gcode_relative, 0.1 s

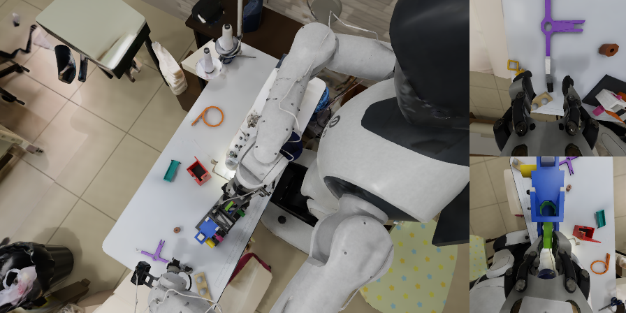R 264 299 300, 10 53 -84, 98 -19 0, 17. L 342 615 73, 24 6 -97, 18 -98 -2, 55. Camera 237 308 1017, 12 -21 -97, -87 -50 0

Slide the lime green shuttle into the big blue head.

T1 G91 G1 X0.0 Y0.0 Z0.0 A0.0 B0.0 C0.0 S0.0
T2 G91 G1 X0.0 Y0.0 Z0.0 A0.0 B0.0 C0.0 S55.6
